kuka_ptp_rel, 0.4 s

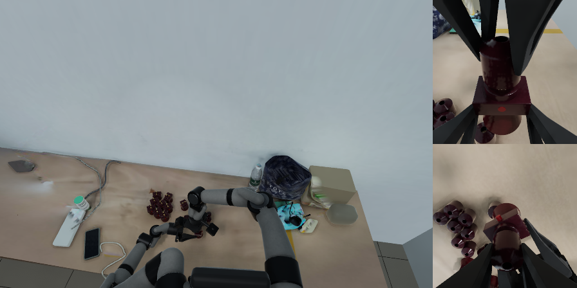R joints -82 -8 -92 -74 -61 -62 -29, 313 127 152, 0 -4 -100, -87 50 -1, 28. L joints 23 62 -1 -112 33 -21 -74, 313 142 95, 0 -97 -22, -100 0 1, 47. Camera -123 33 1240, 67 2 -74, 4 -100 1

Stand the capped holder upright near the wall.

R: PTP_REL {A1 -4.10, A2 7.50, A3 -5.61, A4 -11.50, A5 42.22, A6 42.29, A7 -23.35}
R: GRIP(0.0)
L: PTP_REL {A1 -0.09, A2 -0.10, A3 -0.10, A4 0.16, A5 -0.09, A6 -0.02, A7 0.00}
L: GRIP(2.3)
